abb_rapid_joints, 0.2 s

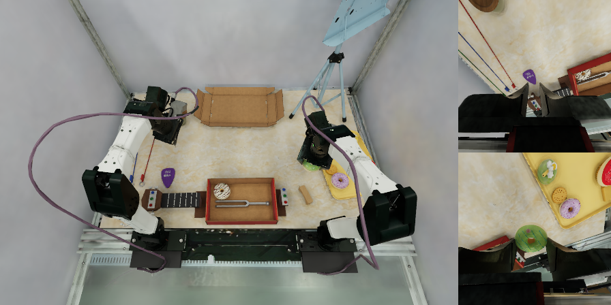R joints 13 76 62 -60 15 36, 256 -269 137, 30 -18 -94, -43 -90 3, 60. L joints -8 90 86 -65 6 16, 330 256 189, 34 -15 -93, -42 -91 0, 24. Camera -162 0 960, 50 4 -87, 1 -100 -4
T_ROB_R: MoveAbsJ [13.0,76.1,61.9,-59.6,14.6,35.7], vmax, fine, tool0;
T_ROB_R: g_MoveTo 60.4;
T_ROB_L: MoveAbsJ [-8.0,90.1,86.2,-65.0,6.0,15.5], vmax, fine, tool0;
T_ROB_L: g_MoveTo 23.9;

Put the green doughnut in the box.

T_ROB_R: MoveAbsJ [23.0,75.3,62.2,-62.8,18.0,40.8], vmax, fine, tool0;
T_ROB_R: g_MoveTo 57.8;
